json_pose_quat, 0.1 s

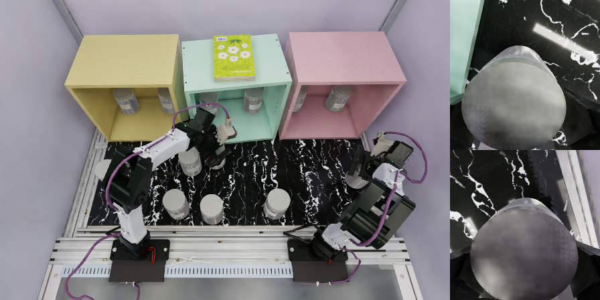R 264 -506 65, 53 -19 -83, -35 -94 -1, 81. L 347 57 67, 22 -50 -84, -90 -43 2, 86. Camera -144 4 974, 49 1 -87, 0 -100 -1
{"right": {"position": [0.264, -0.506, 0.065], "rotation": [0.046, 0.941, -0.172, 0.288], "gripper": 0.081}, "left": {"position": [0.347, 0.057, 0.067], "rotation": [0.160, 0.811, -0.512, 0.236], "gripper": 0.086}}

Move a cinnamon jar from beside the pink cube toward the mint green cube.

{"right": {"position": [0.260, -0.503, 0.090], "rotation": [0.040, 0.945, -0.173, 0.275], "gripper": 0.049}, "left": {"position": [0.339, 0.066, 0.093], "rotation": [0.160, 0.809, -0.516, 0.232], "gripper": 0.087}}
